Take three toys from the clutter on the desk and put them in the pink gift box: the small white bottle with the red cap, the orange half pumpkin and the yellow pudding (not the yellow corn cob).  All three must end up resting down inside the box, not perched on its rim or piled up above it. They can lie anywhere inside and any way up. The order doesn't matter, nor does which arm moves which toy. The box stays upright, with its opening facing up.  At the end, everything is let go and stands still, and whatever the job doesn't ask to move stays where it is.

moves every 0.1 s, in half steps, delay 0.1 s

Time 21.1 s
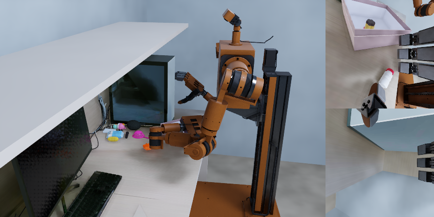C520 R525678802443582508539535415114e644650833 L545709673467589531539482591065e548670598

L512504498500500500483
L504508499500500500483
L500506500500500500486
L500502500500500500480
hold
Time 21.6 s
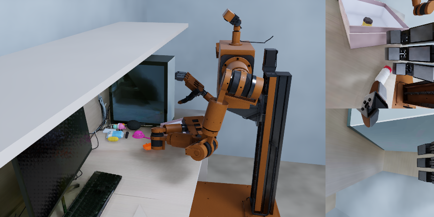C520 R525678802443582508539535415114e644650833 L547710673468589532539482590029e550670598

hold
hold
hold
hold
hold
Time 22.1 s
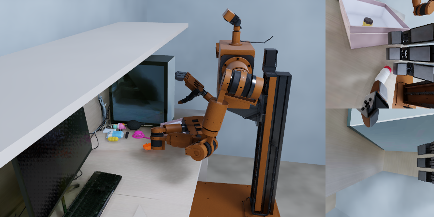C520 R525678802443582508539535415114e644650833 L547710673468589532539482590029e549670598

hold
L500482500
L500464500
L497444509
L496430515e487494510
L492426529e479488519
L490430540
